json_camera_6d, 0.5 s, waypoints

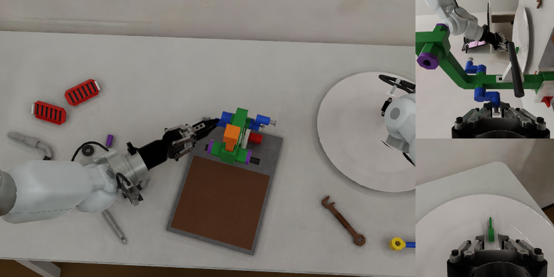R 457 -67 1194, 26 -12 96, 90 39 -19, 27. L 14 -32 1062, 87 -44 21, -1 42 91, 16. Camera 1092, 0 -42 -91
{"right": {"position": [0.457, -0.067, 1.194], "rotation": [0.351, -0.913, -0.208, 0.900, 0.390, -0.194], "gripper": 0.027}, "left": {"position": [0.014, -0.032, 1.062], "rotation": [0.491, 0.791, -0.364, -0.006, 0.421, 0.907], "gripper": 0.016}}

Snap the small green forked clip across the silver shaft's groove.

{"right": {"position": [0.460, -0.066, 1.209], "rotation": [0.347, -0.916, -0.204, 0.901, 0.386, -0.198], "gripper": 0.027}, "left": {"position": [0.014, -0.032, 1.062], "rotation": [0.487, 0.794, -0.364, 0.003, 0.415, 0.910], "gripper": 0.000}}
